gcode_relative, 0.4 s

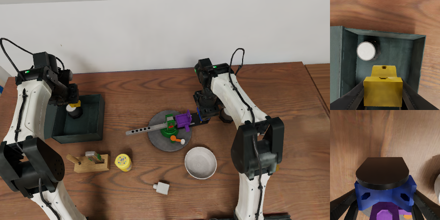R 418 -178 122, 1 0 -100, -99 -16 0, 60. L 486 345 169, 32 7 -94, 10 -99 -3, 36. Camera 55 -3 819, 48 -3 -88, -6 -100 -1

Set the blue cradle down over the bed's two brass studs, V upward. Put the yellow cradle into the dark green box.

T1 G91 G1 X0.4 Y-2.7 Z-0.7 A0.0 B0.0 C0.0 S47.8
T2 G91 G1 X9.9 Y-6.9 Z-4.5 A0.0 B0.2 C-2.8 S24.3
